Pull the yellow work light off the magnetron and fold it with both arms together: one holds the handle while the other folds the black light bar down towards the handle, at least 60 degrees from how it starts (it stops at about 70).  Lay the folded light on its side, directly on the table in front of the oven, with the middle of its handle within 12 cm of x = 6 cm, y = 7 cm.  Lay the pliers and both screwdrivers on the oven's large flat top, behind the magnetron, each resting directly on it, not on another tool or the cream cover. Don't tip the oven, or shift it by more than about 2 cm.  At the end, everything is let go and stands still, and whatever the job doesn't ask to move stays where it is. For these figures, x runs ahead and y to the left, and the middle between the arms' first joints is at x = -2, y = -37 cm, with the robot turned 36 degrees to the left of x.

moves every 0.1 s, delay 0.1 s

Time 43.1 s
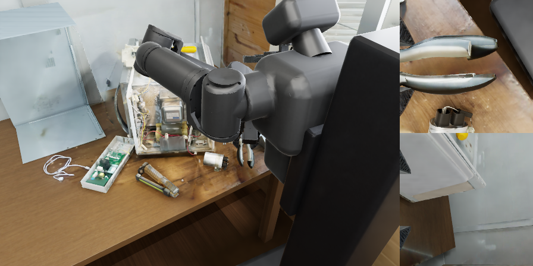C539 R550645551444536575583518553060e645655460 L541699475501598518400500509050e467594452

L505484500500498500490
L509468500500497500490
L513450504501496499490
L511441506501495499490
L506437511502495499490
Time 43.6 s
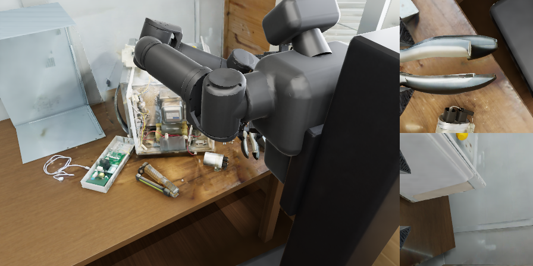C539 R550645551444536575583518553060e645655460 L544685474500599516400499504050e466588451

L501437514502495499490
L493440518502495500490
L487441522502494500490
L480445529502492500490
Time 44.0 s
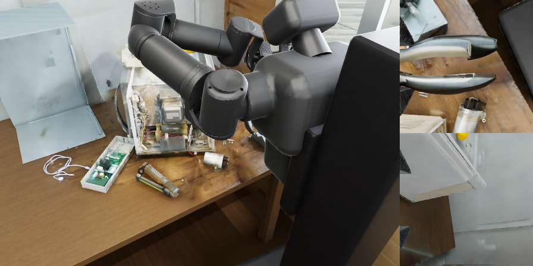C539 R550645551444536575583518553060e645655460 L543661478499599516400499497050e464576447

L475448532502490499490
L469456537502488499490
L466462540501487500490
L463469542501484500490
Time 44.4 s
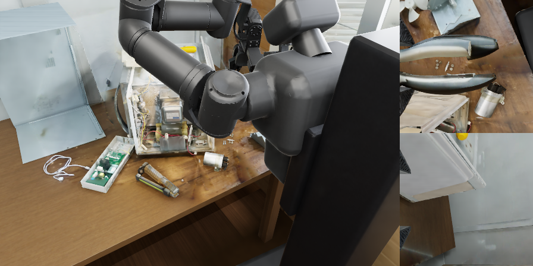C539 R550645551444536575583518553060e645655460 L533642490497599517401499483050e460569442

L462473544501482500490
L459481545501480500490
L458486546501479500490
L456493545500477500490
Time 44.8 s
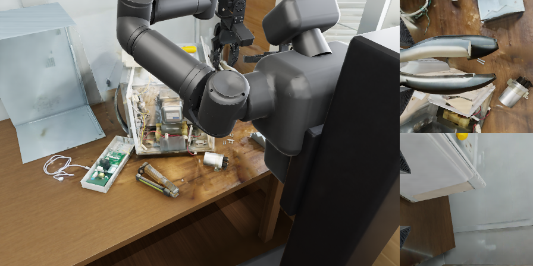C539 R550645551444536575583518553060e645655460 L517632508492598516409500459050e460567441

L456496545500476499490e511496509
L455502543500475499490e514498511
L452503544500474501490
L451509540500474501490
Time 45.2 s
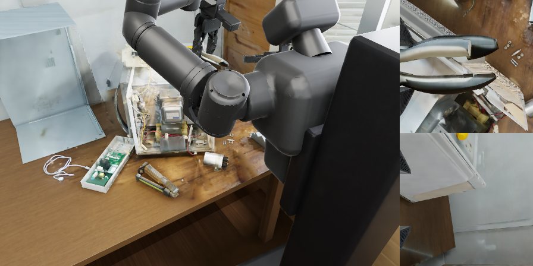C539 R550645551444536575583518553060e645655460 L500631525488598513427500431050e464567444

L451515536500474500490
L453520528500477500490
L457523522499481500490
L469524513499487500490
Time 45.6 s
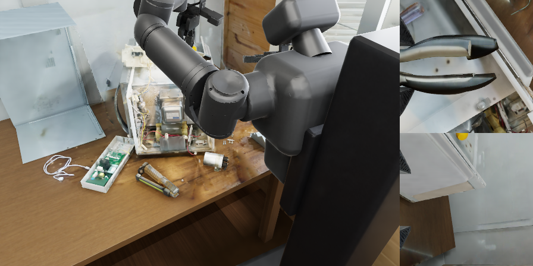C539 R550645551444536575583518553060e645655460 L482636539484598508454500411050e470572451

L479524506500492500490
L489520503500496500490
L493516501
L496508501500499501514
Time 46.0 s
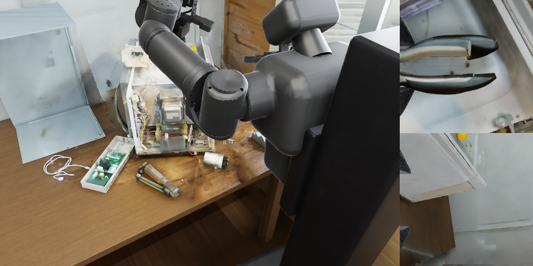C539 R550645551444536575583518553060e645655460 L475644542484599506463500407049e471577453

L498503500500499501509
L498501500500499501508
L498502500
L498502500
